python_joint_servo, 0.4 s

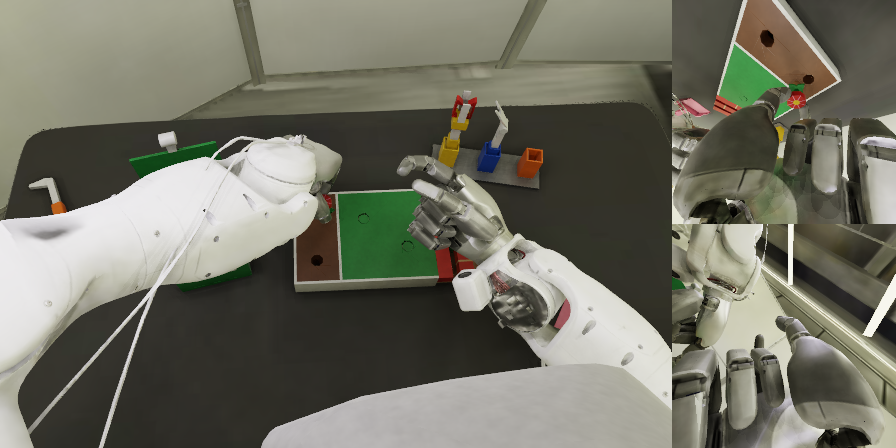R joints 35 -33 39 82 -22 12 17, 497 -35 236, 6 82 57, -82 -29 50, 31, tips -50 -70 198, -47 -109 198, -28 -73 100, -8 -77 94, 10 -85 84. L joints 103 -23 -38 76 -67 5 -21, 555 76 87, 0 -1 -100, 100 -6 0, 24, tips -48 76 193, -47 109 192, -28 77 99, -7 79 94, 11 86 83. Camera 174 71 766, 45 -2 -89, -4 -100 0
right.servo_j([0.614, -0.570, 0.675, 1.429, -0.378, 0.206, 0.290])
right.gripper.move(0.031)
right.move_thumb(-0.050, -0.070, 0.198)
right.move_index(-0.047, -0.109, 0.198)
right.move_middle(-0.028, -0.073, 0.100)
right.move_ring(-0.008, -0.077, 0.094)
right.move_little(0.010, -0.085, 0.084)
left.servo_j([1.801, -0.405, -0.662, 1.332, -1.176, 0.095, -0.361])
left.gripper.move(0.024)
left.move_thumb(-0.048, 0.076, 0.193)
left.move_index(-0.047, 0.109, 0.192)
left.move_middle(-0.028, 0.077, 0.099)
left.move_ring(-0.007, 0.079, 0.094)
left.move_little(0.011, 0.086, 0.083)

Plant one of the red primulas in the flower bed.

right.gripper.move(0.034)
right.move_index(-0.046, -0.108, 0.197)
left.servo_j([1.825, -0.364, -0.716, 1.302, -1.193, 0.095, -0.383])
left.gripper.move(0.000)
